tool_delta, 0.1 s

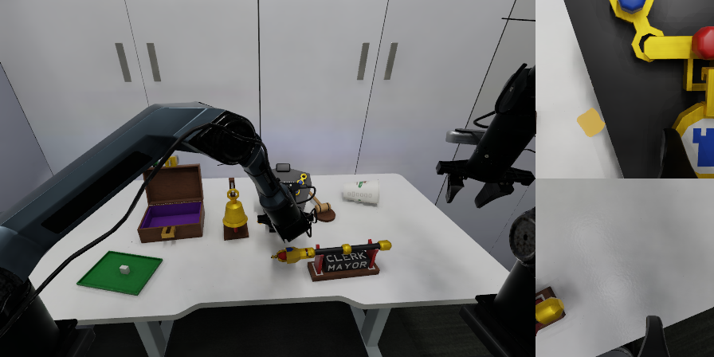R 406 284 431, 8 97 24, 95 0 -31, 48. L 46 444 582, 0 55 84, 100 -3 2, 37. Camera 505, 0 48 88, 100 0 0

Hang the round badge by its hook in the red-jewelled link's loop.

R500500500500500500501 L499501502500500500463
